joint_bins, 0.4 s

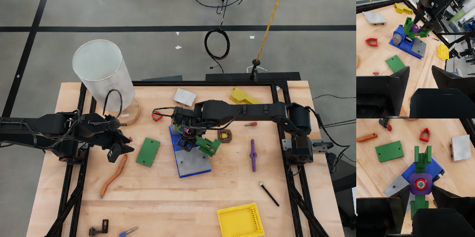R joints -5 116 100 -60 6 25, 66 -22 143, 13 22 -97, 85 -52 0, 44. L joints 1 45 40 -36 2 -39, -9 200 213, -3 -75 -66, -77 -40 50, 44. Camera -271 15 1049, 40 1 -92, 1 -100 -1

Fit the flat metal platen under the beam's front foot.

128 127 127 129 128 128 182 90 152 134 119 125 107 67
